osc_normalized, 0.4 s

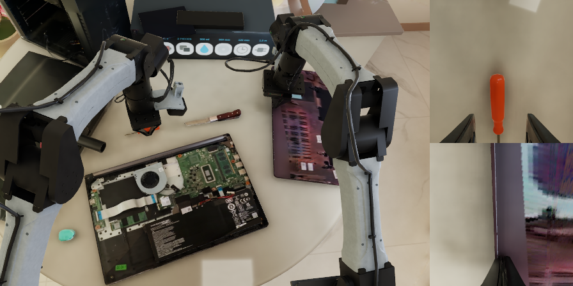R 478 -250 24, -4 5 -100, -18 -98 -4, 3. L 427 90 32, 0 0 -100, -98 -21 0, 39. Camera -1 0 713, 47 -10 -88, -10 -99 5

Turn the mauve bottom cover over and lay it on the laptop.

[-0.065, 0.036, 0.616, 0.553, -0.129, -0.106, 1.00, -0.235, 0.075, 0.643, -0.206, -0.231, 0.266, 0.20]
